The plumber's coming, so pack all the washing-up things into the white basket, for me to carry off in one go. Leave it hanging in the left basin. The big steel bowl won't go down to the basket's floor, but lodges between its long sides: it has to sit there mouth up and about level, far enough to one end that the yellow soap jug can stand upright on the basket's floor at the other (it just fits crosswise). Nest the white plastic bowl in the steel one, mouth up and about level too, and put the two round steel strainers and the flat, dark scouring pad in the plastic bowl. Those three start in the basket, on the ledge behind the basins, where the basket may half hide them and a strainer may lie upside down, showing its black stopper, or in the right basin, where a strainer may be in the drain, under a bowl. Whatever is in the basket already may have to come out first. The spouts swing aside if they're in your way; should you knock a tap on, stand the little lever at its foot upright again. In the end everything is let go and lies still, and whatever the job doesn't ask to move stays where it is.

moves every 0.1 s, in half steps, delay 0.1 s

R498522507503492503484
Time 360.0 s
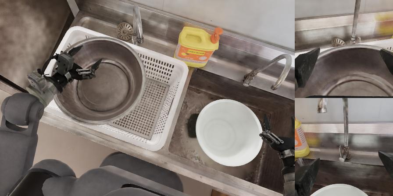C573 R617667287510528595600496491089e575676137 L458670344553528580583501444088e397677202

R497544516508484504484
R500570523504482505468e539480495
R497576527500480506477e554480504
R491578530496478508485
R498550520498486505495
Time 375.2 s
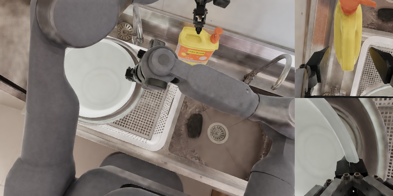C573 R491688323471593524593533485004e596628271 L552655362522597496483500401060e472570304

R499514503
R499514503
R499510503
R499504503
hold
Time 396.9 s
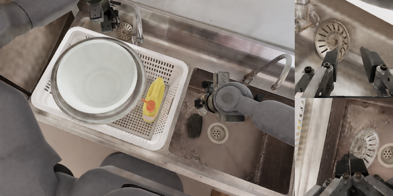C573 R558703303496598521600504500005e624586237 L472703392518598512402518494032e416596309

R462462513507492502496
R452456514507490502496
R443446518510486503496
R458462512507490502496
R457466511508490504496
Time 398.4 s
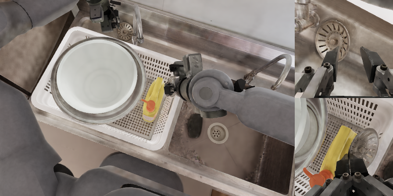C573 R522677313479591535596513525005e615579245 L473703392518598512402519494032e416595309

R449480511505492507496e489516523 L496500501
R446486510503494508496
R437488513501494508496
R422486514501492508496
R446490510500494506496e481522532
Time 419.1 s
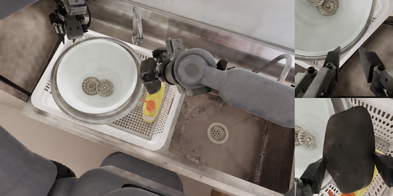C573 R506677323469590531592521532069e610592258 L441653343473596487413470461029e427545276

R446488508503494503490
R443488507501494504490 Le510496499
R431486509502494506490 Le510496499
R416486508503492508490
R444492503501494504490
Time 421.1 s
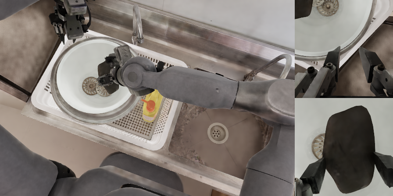C573 R466697328457585530585527545069e584612278 L441653343474596487413470461029e429544276

R492524496
R492514496
R492512496
R491512499
R493514498
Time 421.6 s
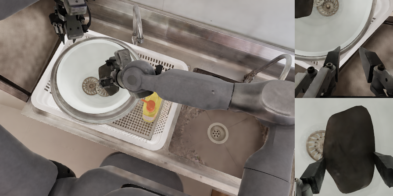C573 R466703328457585530585527545069e583616278 L441653343474596487413470461029e429544276

R493514498e500520500
R493512498e500520500
R492506496
R493498498
R494496500
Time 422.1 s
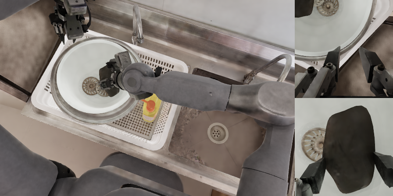C573 R466706328457585529585528545069e583618278 L441653343474596487413470461029e429544276

R494496500
R494496500
R494496500
R494496500
R496498499
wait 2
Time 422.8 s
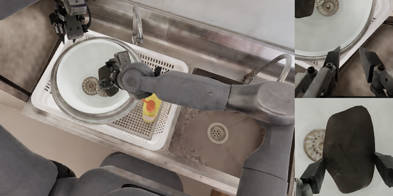C573 R465705328456585529585528545069e582619279 L441653343474596487413470461029e429544276

hold
R492510503
R487520506
R487524506
R492522507
R495512504500500500520
R499506503500500500520
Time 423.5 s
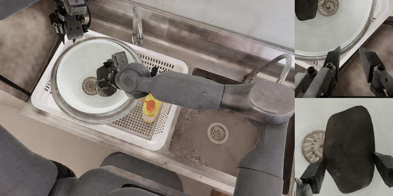C573 R463709329456585529584528545070e580621279 L441653343474596487413470461029e429544276

R501502502500500500518
R503502501500500500507
hold
hold
hold
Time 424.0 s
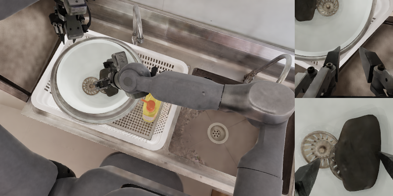C573 R462709329456585529584528546088e580621279 L441653343474596487413470461029e429544276

hold
hold
hold
R511478494
R517456488
R529418486e543468485
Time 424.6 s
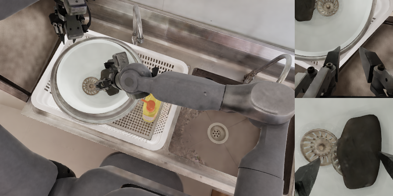C573 R464706328456585529585528545088e583618278 L441653343474596487413470461029e429544276

R538398482e554456477
R545390482
R548392481
R555394481
R557394482
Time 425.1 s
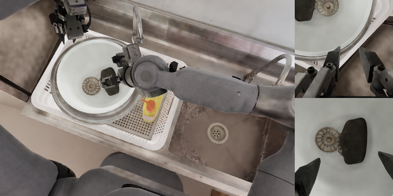C573 R476682322456585528584529545088e595607272 L441653343474596487413470461029e429544276

R557402487
R555408487
R545426491
R538440493
R520468495
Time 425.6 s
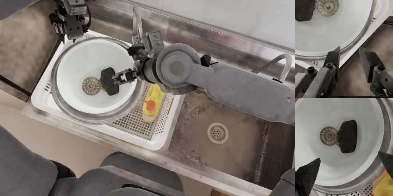C573 R488664318456585529584529545088e606597263 L441653343474596487413470461029e429544276

R506486500e505480490
Re501484496
hold
hold
hold
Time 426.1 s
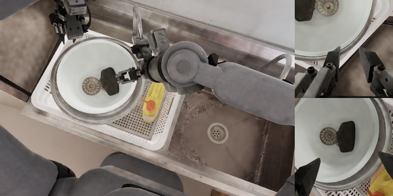C573 R489662319456585529584528545088e607594261 L441653343474596487413470461029e429544276

hold
hold
hold
hold
hold
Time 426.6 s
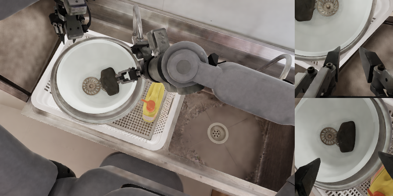C573 R489662319456585529584528545088e607594261 L441653343474596487413470461029e429544276

hold
hold
hold
hold
hold
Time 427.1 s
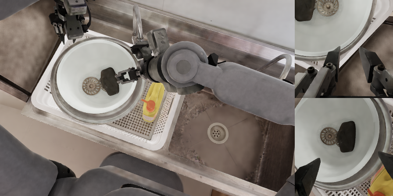C573 R489662318456585529584528545088e607594261 L441653343474596487413470461029e429544276

done
